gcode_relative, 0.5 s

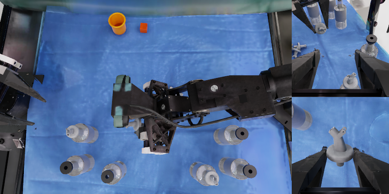R -88 40 182, -11 52 -84, 99 0 -13, 30. L -75 236 298, -32 -89 -33, -93 36 -6, 42. Camera -142 5 680, 24 4 -97, 1 -100 -4

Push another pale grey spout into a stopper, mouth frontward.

T1 G91 G1 X-34.9 Y26.8 Z17.7 A18.9 B-0.3 C4.5 S0.0
T2 G91 G1 X0.0 Y0.0 Z0.0 A0.0 B0.0 C0.0 S43.0
